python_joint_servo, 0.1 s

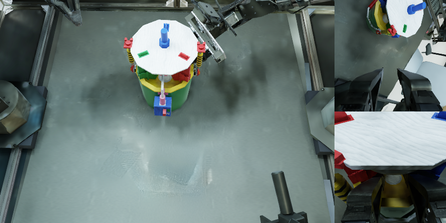R joints -37 16 25 89 60 -128, 114 -1 146, -49 80 -34, 85 52 0, 27. L joints 49 -21 15 -35 93 3, 99 217 309, -36 -45 -82, -63 -54 57, 26. Camera -374 3 836, 44 2 -90, 3 -100 -1
right.servo_j([-0.654, 0.285, 0.443, 1.552, 1.047, -2.240])
right.gripper.move(0.027)
left.servo_j([0.852, -0.369, 0.267, -0.615, 1.620, 0.046])
left.gripper.move(0.026)

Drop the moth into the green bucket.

right.servo_j([-0.677, 0.265, 0.455, 1.532, 1.065, -2.231])
left.gripper.move(0.027)
